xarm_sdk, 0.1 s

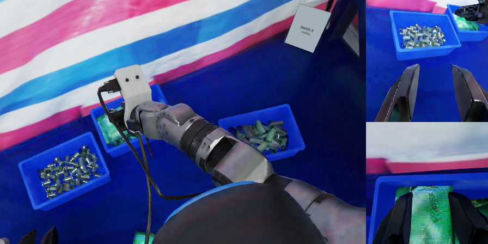R 411 42 39, 61 33 -72, 12 -94 -33, 34. L 215 220 128, 77 -40 -50, -24 -90 35, 34. Camera 57 49 768, 36 -15 -92, -38 -92 0
right.set_servo_cartesian([410.8, 42.1, 39.1, -155.1, -37.5, -8.6])
right.set_gripper_position(353)
left.set_servo_cartesian([214.9, 220.1, 128.1, 145.3, -52.2, 13.6])
left.set_gripper_position(351)

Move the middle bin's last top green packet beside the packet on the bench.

right.set_servo_cartesian([408.5, 46.7, 43.2, -154.6, -37.2, -8.7])
right.set_gripper_position(339)
left.set_servo_cartesian([214.9, 220.0, 128.1, 145.3, -52.2, 13.7])
left.set_gripper_position(358)
